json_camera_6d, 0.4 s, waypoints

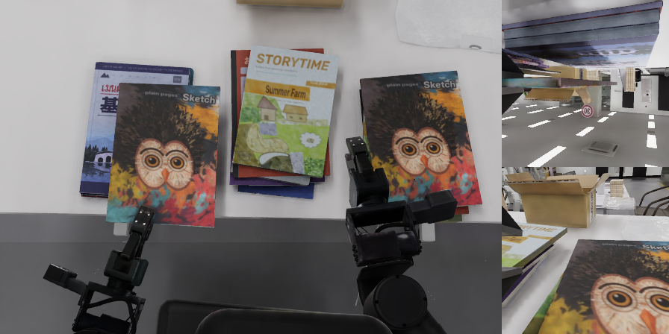R 183 -27 1079, -13 -73 68, 8 67 74, 32. L -186 86 1085, 31 -93 21, -1 -22 -97, 7. Camera 1152, 0 -22 -98
{"right": {"position": [0.183, -0.027, 1.079], "rotation": [0.989, -0.145, 0.028, 0.077, 0.671, 0.737], "gripper": 0.032}, "left": {"position": [-0.186, 0.086, 1.085], "rotation": [-0.950, -0.303, 0.078, -0.009, -0.223, -0.975], "gripper": 0.007}}

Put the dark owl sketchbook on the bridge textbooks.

{"right": {"position": [0.183, -0.027, 1.079], "rotation": [0.989, -0.144, 0.029, 0.076, 0.670, 0.738], "gripper": 0.031}, "left": {"position": [-0.226, 0.087, 1.102], "rotation": [-0.945, -0.318, 0.077, -0.007, -0.214, -0.977], "gripper": 0.000}}
